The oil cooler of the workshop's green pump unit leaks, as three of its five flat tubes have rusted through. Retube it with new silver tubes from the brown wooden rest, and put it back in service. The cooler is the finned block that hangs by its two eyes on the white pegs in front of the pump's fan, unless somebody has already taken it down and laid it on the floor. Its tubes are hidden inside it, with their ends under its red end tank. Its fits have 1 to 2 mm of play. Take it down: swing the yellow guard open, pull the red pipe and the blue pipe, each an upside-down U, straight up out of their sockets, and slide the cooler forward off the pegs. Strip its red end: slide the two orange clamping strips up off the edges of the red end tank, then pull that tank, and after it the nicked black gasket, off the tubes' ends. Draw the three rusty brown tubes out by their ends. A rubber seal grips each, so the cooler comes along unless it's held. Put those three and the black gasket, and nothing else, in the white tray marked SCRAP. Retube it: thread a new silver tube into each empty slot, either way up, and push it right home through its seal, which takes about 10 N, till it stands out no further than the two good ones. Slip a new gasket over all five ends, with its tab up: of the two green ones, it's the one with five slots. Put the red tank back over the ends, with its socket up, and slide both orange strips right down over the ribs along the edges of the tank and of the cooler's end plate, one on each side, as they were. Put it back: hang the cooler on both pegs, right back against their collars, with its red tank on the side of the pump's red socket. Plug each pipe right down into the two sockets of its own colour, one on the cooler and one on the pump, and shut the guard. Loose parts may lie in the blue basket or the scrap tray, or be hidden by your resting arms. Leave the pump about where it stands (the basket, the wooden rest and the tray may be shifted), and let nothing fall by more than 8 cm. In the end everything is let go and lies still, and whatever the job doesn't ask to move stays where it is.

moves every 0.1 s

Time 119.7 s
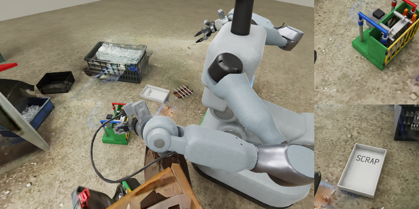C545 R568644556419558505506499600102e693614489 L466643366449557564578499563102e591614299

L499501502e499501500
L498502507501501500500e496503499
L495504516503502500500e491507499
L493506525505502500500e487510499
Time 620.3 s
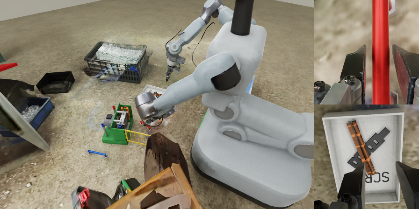C545 R522721534485599507462501407028e597588557 L475768453446583513561528574018e489642381

L500499501500500500478
L499499500500500500487
L499499501500500500487
L500499501500500500487
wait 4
L499493500
L499487500
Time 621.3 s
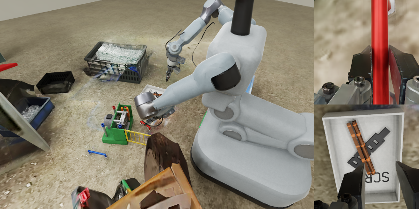C545 R522721534485599507462501407028e597588557 L475766452446583513561529574014e489642380

L499484501
L500484502
L500484502
L498484502501498500490
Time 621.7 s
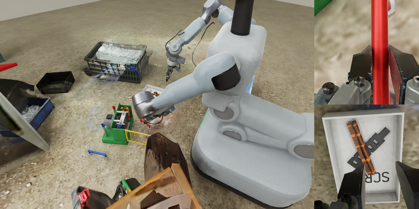C545 R522721534485599507462501407028e597588557 L475761452446583512561529574014e487638379

L498483503
L498483503501498501490
L498483502500498501490
L499484502500497500490
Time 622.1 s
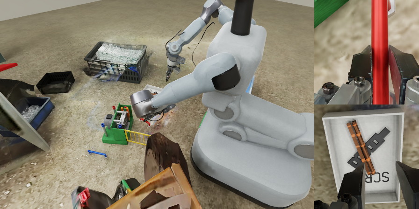C545 R522721534485599507462501407028e597588557 L475755452445583510558529576014e485636378

L498483503
L498484503501498500490
L498485502
L498484502501497500490
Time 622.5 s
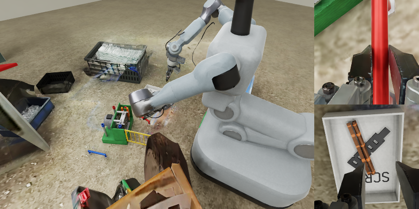C545 R522721534485599507462501407028e597588557 L474749453445583509556529578014e484634377

L497483501501497500490
L498483503501497500490
L498483502e495489504
L498483503501498501490e494488505
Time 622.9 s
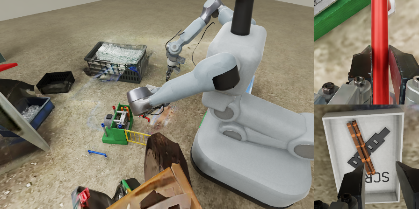C545 R522721534485599507462501407028e597588557 L473743452445583507553528580014e482631377

L497483503500498501490
L499485503500498500490
L498484504501498500490
L498484503501497500490
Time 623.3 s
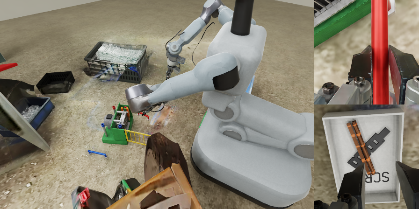C545 R522721534485599507462501407028e597588557 L473737453444583505550529582014e481627378

L498484501501497501490e494487505
L497483502501497501490e494484507
L497483503
L498483503500498500490
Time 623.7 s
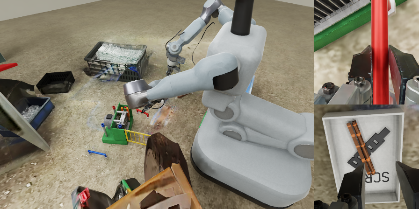C545 R522721534485599507462501407028e597588557 L472731453444583503547529584014e479623379

L499484502500497500490
L497483503e494483507
L497484502501498500490e494480509
L495483504501498501490
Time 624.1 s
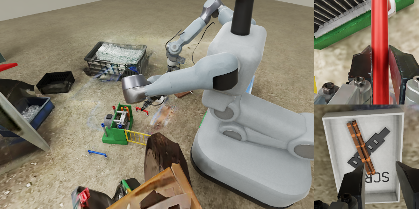C545 R522721534485599507462501407028e597588557 L471725453444583500543529585014e477617381

L495485504501497501490
L495485504501497500490
L494484504501497500490e495478512
L493484503500497501490e495473515
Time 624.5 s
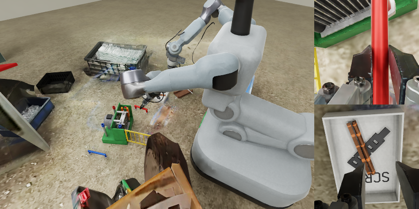C545 R522721534485599507462501407028e597588557 L469720453445583498539528588014e476612383

L491483505500498502490
L493485503500497501490
L494486503501497500490e498480509
L491488504501497500490e498476512
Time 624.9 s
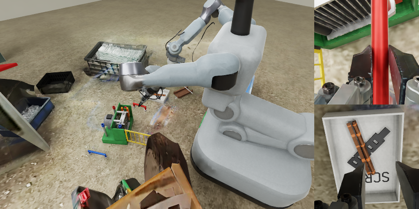C545 R522721534485599507462501407028e597588557 L467715454445583496535528589014e475605386

L486488505500497501490
L485490504500497501490
L485490505501497501490
L486490505501496501490e500479512
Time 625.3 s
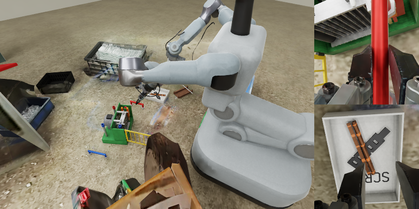C545 R522721534485599507462501407028e597588557 L463712456445583494533528590014e474601388

L485490504500496501490e500476515
L482488506500497502490
L485491504500497501490
L486494505500497501490
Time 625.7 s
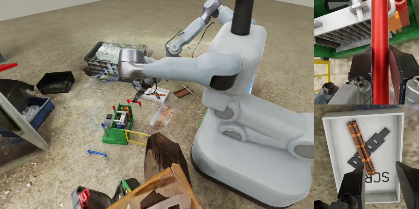C545 R522721534485599507462501407028e597588557 L458708456445583491528529592014e474595391

L485496506501497501490e501492507
L484498505501497501490e501493507
L482497505500497501490
L483498505500497500490
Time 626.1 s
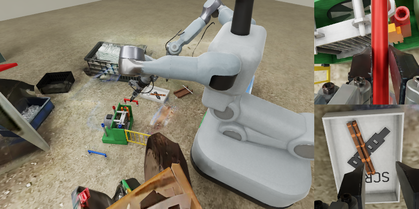C545 R522721534485599507462501407028e597588557 L452708458445583488524529593014e475593394

L483497506501497501490
L484498506501497501490
L485499506500497500490
L485500505500497500490
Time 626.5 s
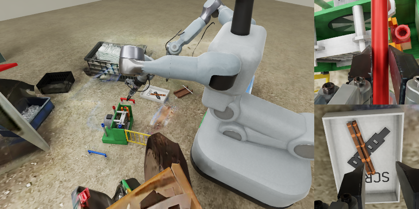C545 R522721534485599507462501407028e597588557 L446707460446583486520529594014e475593395

L484500505501497501490
L485501505501497501490
L485502506500497500490e501511502
L485502506500497500490e501513501
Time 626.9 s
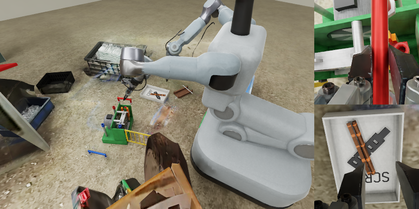C545 R522721534485599507462501407028e597588557 L441708461446583485517529594014e475595396

L485502505500497500490
L485501505500497500490
L485500505501497501490
L486504504501497501490
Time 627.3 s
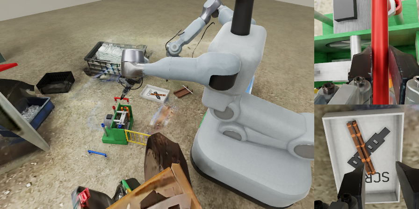C545 R522721534485599507462501407028e597588557 L435708463447583482513529595014e476598398

L489507503
L491508503500498500490e502515503
L491507503500497500490e502515502
L493507502
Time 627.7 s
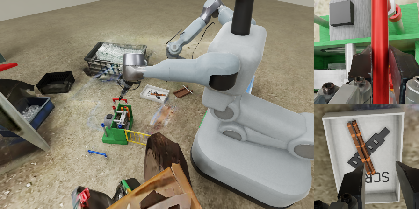C545 R522721534485599507462501407028e597588557 L432712464447583481510529595014e477603399

L493505502
L493504502500498501490
L494504503
L494504502
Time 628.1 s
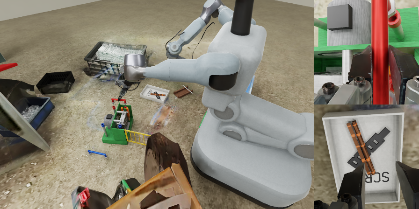C545 R522721534485599507462501407028e597588557 L429713465447582479508529595014e477605401

L496504501e501510498
L498504501e501510498
L500506499
L498504499
